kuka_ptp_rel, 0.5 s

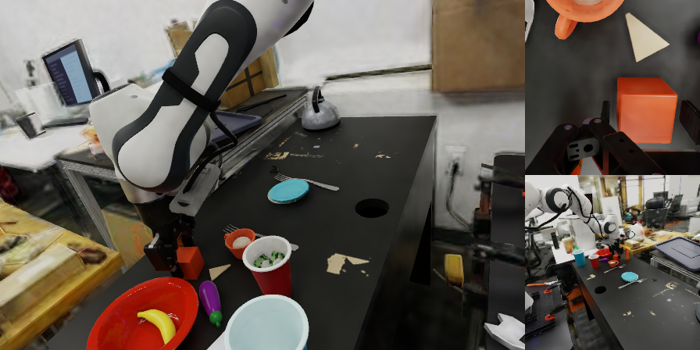R joints 17 57 3 -76 -3 132 0, 696 242 30, -1 1 -100, -33 95 1, 67. Camera 231 542 445, 53 -71 -46, -84 -49 -22

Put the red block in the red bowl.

PTP_REL {A1 -0.22, A2 -0.15, A3 0.21, A4 0.00, A5 0.23, A6 -0.64, A7 -0.25}
GRIP(12.9)
